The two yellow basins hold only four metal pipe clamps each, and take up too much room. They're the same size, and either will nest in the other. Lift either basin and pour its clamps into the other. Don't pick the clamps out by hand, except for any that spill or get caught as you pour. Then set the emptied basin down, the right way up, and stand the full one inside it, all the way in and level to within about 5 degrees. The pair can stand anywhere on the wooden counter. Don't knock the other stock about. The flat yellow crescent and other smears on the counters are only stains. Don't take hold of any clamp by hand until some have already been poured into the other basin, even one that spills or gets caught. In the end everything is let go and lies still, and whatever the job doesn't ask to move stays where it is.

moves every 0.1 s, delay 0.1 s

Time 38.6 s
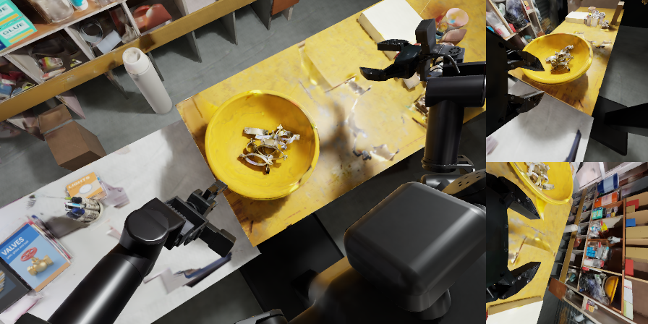C575 R596698393435557550560499580103e636688283 L483706283531586540448551431055e446590200

hold
hold
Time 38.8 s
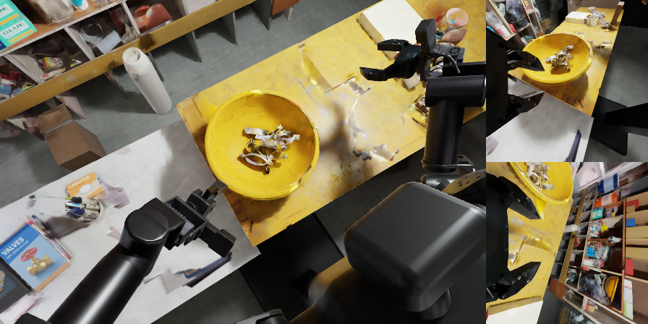C575 R596698393435557550560499580103e636688283 L483706283531586540448551431055e446590200

hold
hold
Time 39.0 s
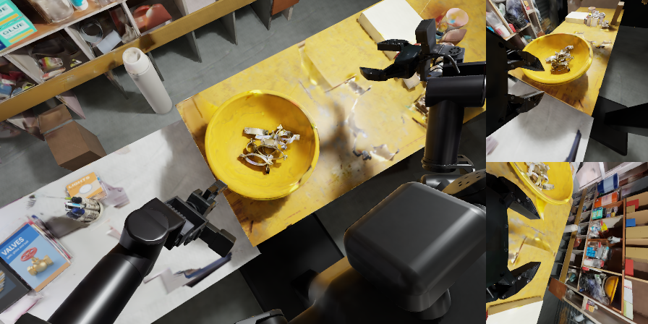C575 R596698393435557550560499580103e636688283 L483706283531586540448551431055e446590200

hold
hold
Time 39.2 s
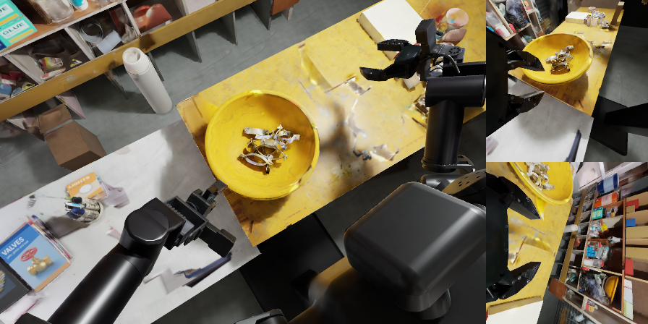C575 R596698393435557550560499580103e636688283 L483706283531586540448551431055e446590200

done
